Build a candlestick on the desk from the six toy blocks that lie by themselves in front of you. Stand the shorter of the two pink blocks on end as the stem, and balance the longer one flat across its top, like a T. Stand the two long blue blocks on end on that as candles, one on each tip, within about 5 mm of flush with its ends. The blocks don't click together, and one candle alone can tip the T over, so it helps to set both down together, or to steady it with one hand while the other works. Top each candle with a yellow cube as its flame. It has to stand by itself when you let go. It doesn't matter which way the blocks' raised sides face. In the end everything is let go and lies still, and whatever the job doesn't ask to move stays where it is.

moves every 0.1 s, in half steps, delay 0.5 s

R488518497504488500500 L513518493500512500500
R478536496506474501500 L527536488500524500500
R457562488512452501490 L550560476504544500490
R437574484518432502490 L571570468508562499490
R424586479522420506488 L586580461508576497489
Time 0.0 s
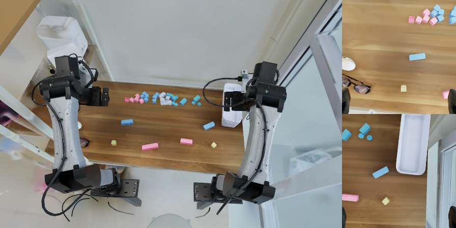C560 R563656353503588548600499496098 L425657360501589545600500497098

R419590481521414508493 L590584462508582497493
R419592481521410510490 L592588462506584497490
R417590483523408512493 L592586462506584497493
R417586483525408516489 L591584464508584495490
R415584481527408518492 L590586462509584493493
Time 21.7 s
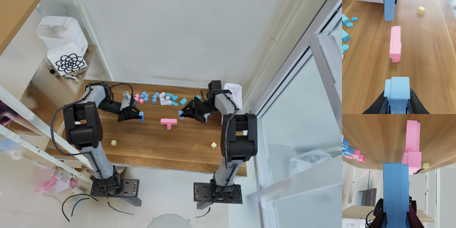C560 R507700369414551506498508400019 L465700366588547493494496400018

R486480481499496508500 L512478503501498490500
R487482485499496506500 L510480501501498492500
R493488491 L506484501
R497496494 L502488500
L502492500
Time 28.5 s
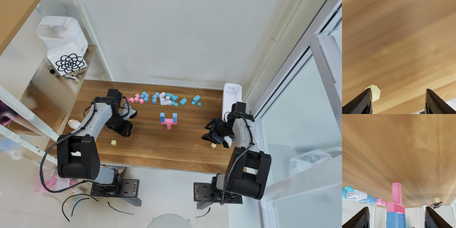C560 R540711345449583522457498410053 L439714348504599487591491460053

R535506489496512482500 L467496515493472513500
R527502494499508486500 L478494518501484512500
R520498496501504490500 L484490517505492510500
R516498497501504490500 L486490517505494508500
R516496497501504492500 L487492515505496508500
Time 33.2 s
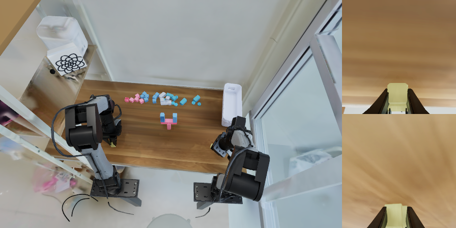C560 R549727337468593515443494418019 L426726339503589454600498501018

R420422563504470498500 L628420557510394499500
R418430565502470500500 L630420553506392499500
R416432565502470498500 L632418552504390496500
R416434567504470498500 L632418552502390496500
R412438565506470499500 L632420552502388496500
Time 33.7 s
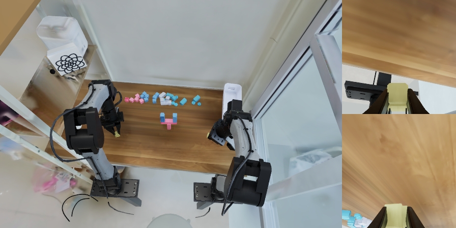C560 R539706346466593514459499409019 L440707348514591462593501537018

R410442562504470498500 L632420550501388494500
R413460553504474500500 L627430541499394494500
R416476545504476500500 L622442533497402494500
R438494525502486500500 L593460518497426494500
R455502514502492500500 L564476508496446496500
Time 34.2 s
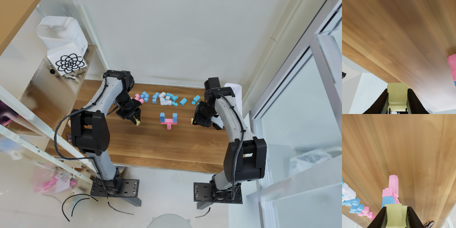C560 R520693358463593506482499402019 L465698359530593479557500582018

R479498508 L530480503498464496500
R489492511 L512480501498478498500
R495490512 L502482498500486500500
R497490512 L502482498502492498500
R497490512 L502482496502494498500
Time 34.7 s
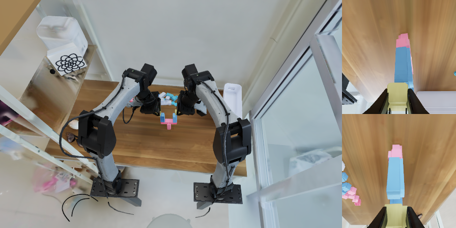C560 R505691364463593499498498400019 L487693365538593496513499599018

R495490512 L502482496
R497492510 L502482496
R497496508 L500484498
R500498504 L500486500
L500492500
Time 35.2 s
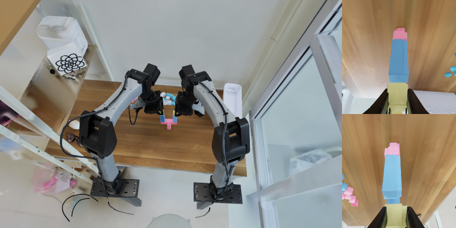C560 R504691364463593499498498400019 L488693366538593498505500600018

hold
hold
hold
hold
hold
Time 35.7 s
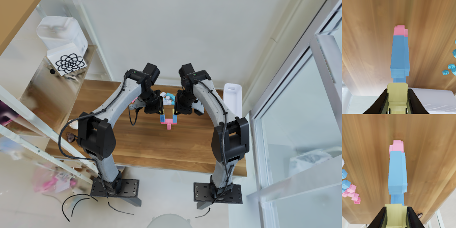C560 R503690366463593500498499400019 L488691366539592500503499600018

L502496502
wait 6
R502506502 L500506498
R502512502 L500512498
R502520500 L501518494
R504528496 L499526494
R507532491494500497500 L495532490
R507532487492500497500 L495532490494502503500
R507526489494500497500 L495526490496500504500
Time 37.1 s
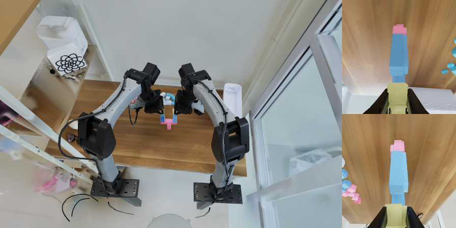C560 R503690366463593502498501400019 L488691366539592500503498600018

R507524489494500497500 L495524490
R507520489494500497500 L495522490494500503500
R507518487494500497500 L495520490494500503500
R507518487494500497500 L495518492
R507518487494500497500 L495518492
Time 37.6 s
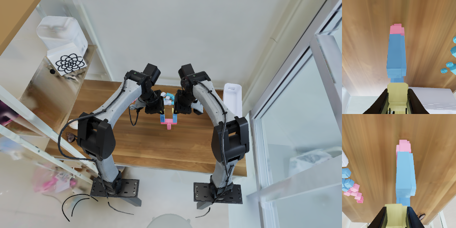C560 R502692367462592503498502400019 L489692367539592502503496600018

R505512490 L495518492
R504504496 L497512494
L498508498
L498506498
L498506500
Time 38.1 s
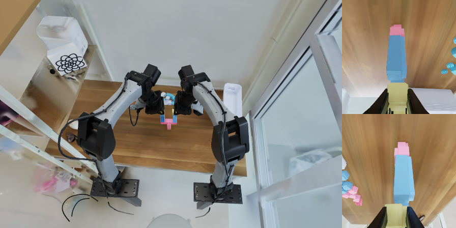C560 R503694366463593501498501400019 L489693366539592501504497600018

L500504500
hold
hold
R500498498500500500535 L500502502500500500536
R500498498500500500535 L500502502500500500536
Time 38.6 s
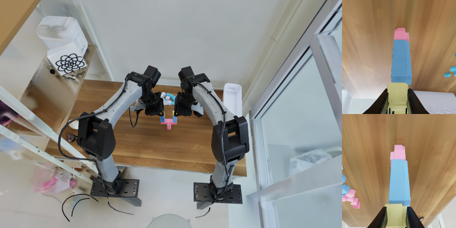C560 R503695366463593501498500400019 L488695365538592500504499600018

R500500498500500500519 L500502500500500500519
hold
hold
hold
R504484500 L496488502
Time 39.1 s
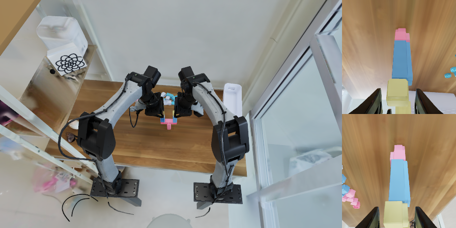C560 R503695366463593500498500400053 L488695365538592500504499600053

R508474501 L490476501
R514456501 L484460503
R519438510506498501500 L483442509
R547428512509498493500 L456428516508502505500
R571426512509498487500 L430424518509502513500
R591444512508498477500 L412440522512504521500
R597460514509496471500 L404460524514506527500
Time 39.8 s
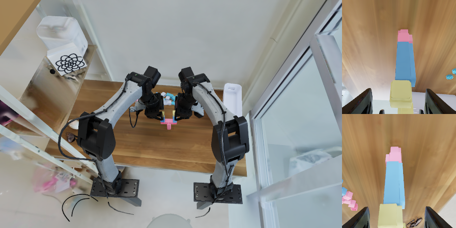C560 R504694364464593498498497400053 L487694363537593497504502600053

R581476513508494473500 L418476519512506527500
R563484514508494477500 L436480517510506523500
R539490511505496484500 L461484515509506515500
R521492510505496490500 L477486512507504507500
R511492509504498496500 L487488511506504505500
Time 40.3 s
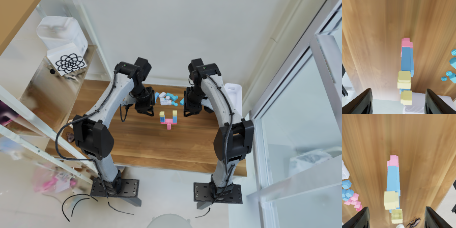C560 R519682364475597498496497400053 L473683364527596498502502600053

R509494509 L491488507
R507492507 L493488507
R507492507 L493488507
R503492506 L495490508
R502496504 L496496504
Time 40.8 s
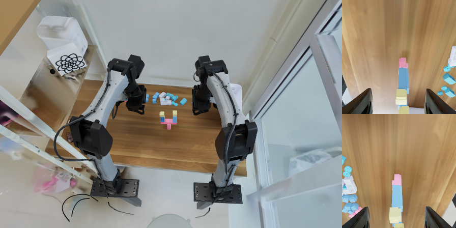C560 R524682364483598499498499400053 L467682365520598500504500600053

hold
hold
hold
hold
hold
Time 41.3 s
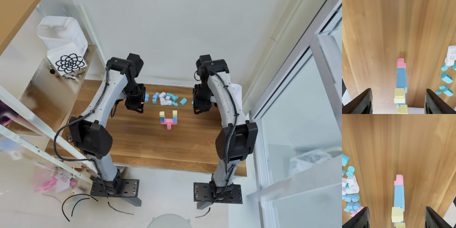C560 R525681365483599501498501400053 L467680366519598502505497600053

hold
hold
hold
hold
hold
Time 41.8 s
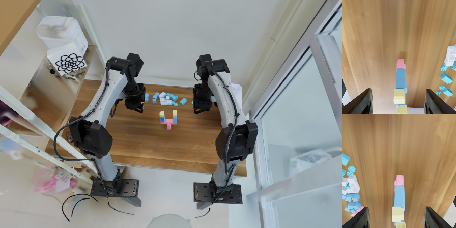C560 R525680365483599501498501400053 L466681366519598501505498600053

hold
hold
hold
hold
hold
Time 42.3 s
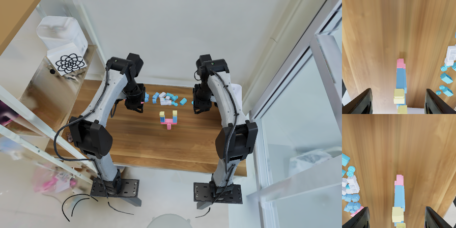C560 R525681365483599501498500400053 L466681366519598501505498600053

hold
hold
hold
hold
hold
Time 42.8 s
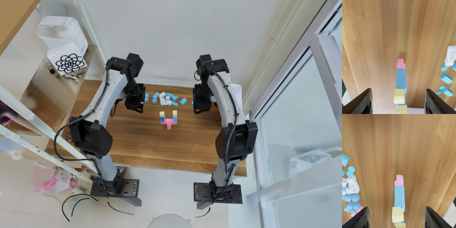C560 R525681365483599501498500400053 L466681366519598501505498600053

done
